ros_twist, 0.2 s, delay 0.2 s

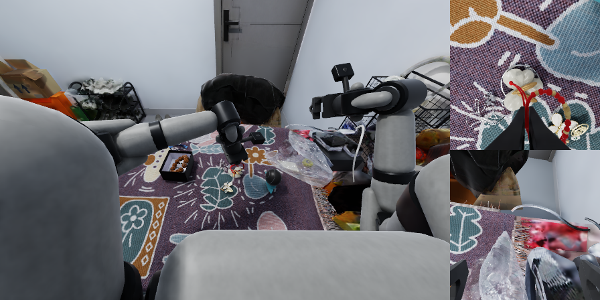R 551 -282 265, 82 -7 -57, 2 -99 16, 89. L 452 14 87, 12 -22 -97, -95 -32 -4, 3. Base. Camera 65 58 551, 70 1 -72, 1 -100 0

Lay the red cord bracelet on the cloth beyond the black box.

right_twist: {linear: {x: 0.000, y: 0.000, z: 0.000}, angular: {x: 0.00, y: 0.00, z: 0.00}}
right_gripper: {position: 0.089}
left_twist: {linear: {x: 0.126, y: 0.103, z: 0.041}, angular: {x: 0.22, y: -0.12, z: 0.01}}
left_gripper: {position: 0.000}
cmd_vel: {linear: {x: 0.000, y: 0.000}, angular: {z: 0.00}}
